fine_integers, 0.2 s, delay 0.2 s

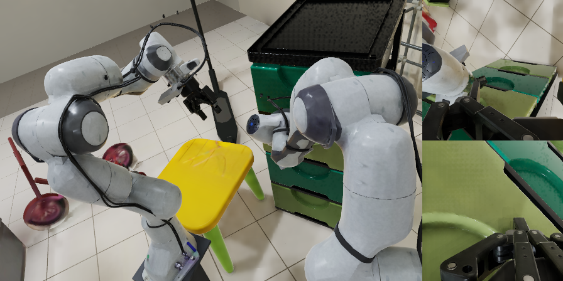R 535 -17 573, 54 -34 -77, -38 71 -59, 0. L 375 266 826, -5 -53 -85, 8 84 -53, 88. Camera -303 -283 1457, 57 50 -65, 47 -85 -24
53489,-1692,57336,-7646,24844,-7115,0,37479,26556,82637,-1413,-29903,8604,8838

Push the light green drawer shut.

54469,-1829,56420,-7665,24686,-7262,4,37480,26554,82638,-1405,-29924,8613,8839
